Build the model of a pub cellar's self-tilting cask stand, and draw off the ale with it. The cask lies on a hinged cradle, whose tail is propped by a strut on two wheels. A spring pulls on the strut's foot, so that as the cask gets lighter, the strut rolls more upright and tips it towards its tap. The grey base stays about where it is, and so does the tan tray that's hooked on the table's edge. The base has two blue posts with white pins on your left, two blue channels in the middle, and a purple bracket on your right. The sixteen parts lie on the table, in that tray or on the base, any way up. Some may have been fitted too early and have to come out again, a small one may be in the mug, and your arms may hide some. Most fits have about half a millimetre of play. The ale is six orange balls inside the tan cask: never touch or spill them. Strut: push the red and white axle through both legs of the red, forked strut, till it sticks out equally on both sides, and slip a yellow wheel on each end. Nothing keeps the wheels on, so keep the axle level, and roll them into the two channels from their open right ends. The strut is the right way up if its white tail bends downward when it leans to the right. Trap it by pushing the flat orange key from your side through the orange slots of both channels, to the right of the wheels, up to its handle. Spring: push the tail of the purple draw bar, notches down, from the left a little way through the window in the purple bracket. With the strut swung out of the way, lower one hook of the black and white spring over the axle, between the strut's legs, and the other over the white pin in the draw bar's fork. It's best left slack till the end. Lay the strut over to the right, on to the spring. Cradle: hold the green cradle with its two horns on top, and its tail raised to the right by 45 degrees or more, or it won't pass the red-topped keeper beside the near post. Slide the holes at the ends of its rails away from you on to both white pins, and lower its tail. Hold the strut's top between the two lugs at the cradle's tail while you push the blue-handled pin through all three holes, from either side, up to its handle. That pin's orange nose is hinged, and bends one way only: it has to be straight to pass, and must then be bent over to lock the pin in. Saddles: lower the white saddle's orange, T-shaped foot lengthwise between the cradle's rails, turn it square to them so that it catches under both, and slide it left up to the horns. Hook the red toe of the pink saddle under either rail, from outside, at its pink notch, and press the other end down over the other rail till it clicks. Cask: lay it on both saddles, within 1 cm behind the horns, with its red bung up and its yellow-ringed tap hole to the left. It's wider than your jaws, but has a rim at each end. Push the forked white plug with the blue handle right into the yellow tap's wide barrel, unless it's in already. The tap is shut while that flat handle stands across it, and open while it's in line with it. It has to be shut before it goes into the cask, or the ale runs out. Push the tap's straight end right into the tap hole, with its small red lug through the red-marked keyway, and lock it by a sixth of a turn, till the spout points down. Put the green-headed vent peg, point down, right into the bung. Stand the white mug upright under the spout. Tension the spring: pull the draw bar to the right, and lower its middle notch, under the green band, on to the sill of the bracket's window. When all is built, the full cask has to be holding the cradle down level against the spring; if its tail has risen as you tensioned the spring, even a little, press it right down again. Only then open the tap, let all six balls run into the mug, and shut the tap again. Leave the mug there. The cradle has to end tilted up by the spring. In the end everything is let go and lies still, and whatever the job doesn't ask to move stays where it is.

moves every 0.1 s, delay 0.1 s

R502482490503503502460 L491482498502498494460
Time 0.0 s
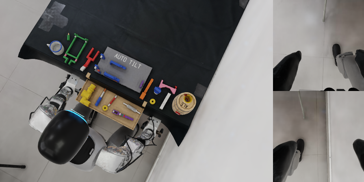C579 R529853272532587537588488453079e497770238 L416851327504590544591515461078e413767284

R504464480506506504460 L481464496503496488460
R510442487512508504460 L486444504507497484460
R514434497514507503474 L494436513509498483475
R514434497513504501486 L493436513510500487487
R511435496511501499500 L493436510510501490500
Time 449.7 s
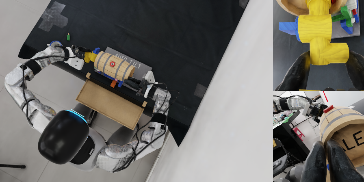C579 R491766317411506544541548577006e519751253 L449782347570569518466555424047e390733305

L503499499
L503499499
L503499498
L503499498
L502499499
L502499499
L502499499
L502499499
L502499500507500496490
L503499501515499492490
L503498501520499489490
L503498501521499489490
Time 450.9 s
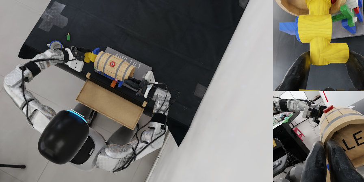C579 R491766317411506544541548577006e519751253 L449782347575560528471567432047e389733304

L502498501514500493490
L502498500507501497490
L501498499
L501499499
L501499499
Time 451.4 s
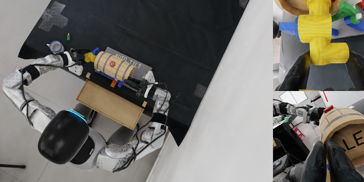C579 R491766317411506544541548577006e519751253 L449782348577553535475576440047e388734302

L501499499
L501499499
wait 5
L501499499506500496490
L502499500513499492490
L502499501518499490490
L502498501520499490490
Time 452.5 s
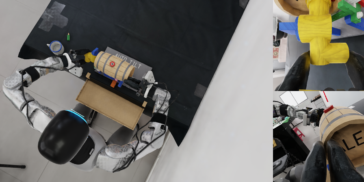C579 R490766317410506544541548577006e519751253 L449782348580542542482585450047e388737301

L502498501520499490490
L502498501520499490490
L502498501520499491490
L502498501520499491490
L502498501520499491490
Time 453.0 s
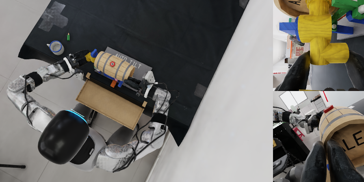C579 R491766317411506544542548577006e519751253 L450781349583517553496597476047e390744298

L501498500520499490490
L501498500521500490490
L501497500521500491490
L501498499514500495490
L500499499508500498490
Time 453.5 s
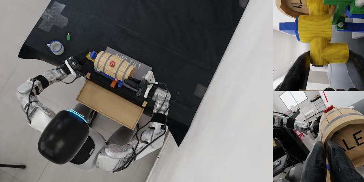C579 R491766317411506544541548577006e519751253 L450780350582490556510599502047e394751298

L501499499504501500490
L501500499
L501499498
L502499498
L502499499
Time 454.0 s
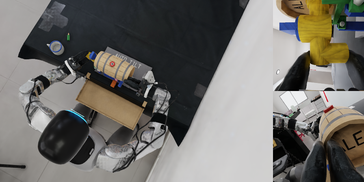C579 R490766317410506544541548577006e519751253 L450780350582489556511599504047e395752298

hold
hold
hold
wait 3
L501500499500501500514
L501500499500501500510
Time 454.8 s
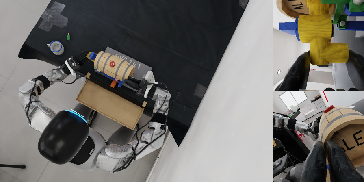C579 R491766317410506544541548577006e519751253 L450780350582488556511599505048e395752298

L501500499500501500508
L497505502500498503500
L495505503500497503500
L496505503500498503500
L496504503500498502500
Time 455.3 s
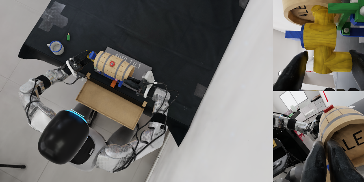C579 R490766317410506544541548577006e519752253 L452779349583486553514599505057e396752298

L496504502
L497503501
L498502501
L498502501
hold
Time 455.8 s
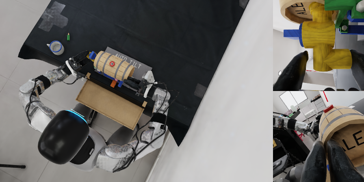C579 R490766317410506544541548577006e519752253 L451780349583487554512599506057e395752298

hold
hold
hold
L494500495
L489501492
L488501491
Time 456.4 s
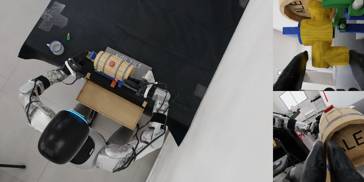C579 R490766317410506544541548577006e519751253 L449781348583488555512599504057e395752297

R500500500499500501495 L490499494
R500500500498500501495 L492499495
R501500501497500502495 L493499496
R501500501497500502495 L494500496
R500501501497500502495 L494500497
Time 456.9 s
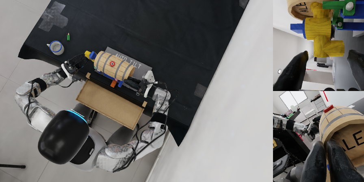C579 R491766317410506544541550576006e519751253 L446781346582487555513599505057e392751295

L494500497
L494500497
R498500501496499503495 L496500498
R498500502494498504495 L498500499
R499500501495499503495
